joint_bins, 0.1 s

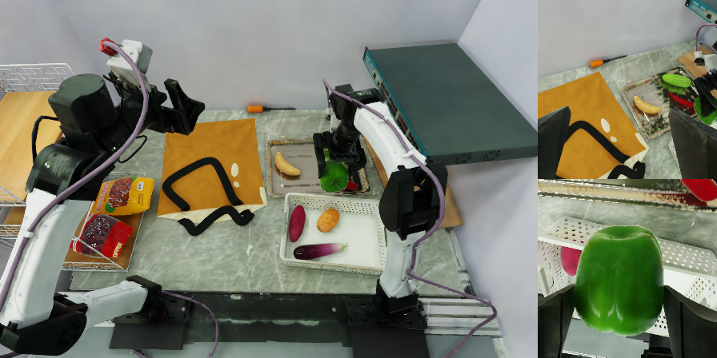R joints 16 114 109 -80 -6 10, 346 -184 162, 7 13 -99, 9 -99 -12, 77. L joints -20 66 93 -36 5 -7, 311 171 465, 90 -41 -13, -40 -91 12, 88. Camera -150 -24 888, 55 3 -84, 2 -100 -2

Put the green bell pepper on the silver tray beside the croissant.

128 137 139 133 130 158 161 128 128 128 128 128 128 255
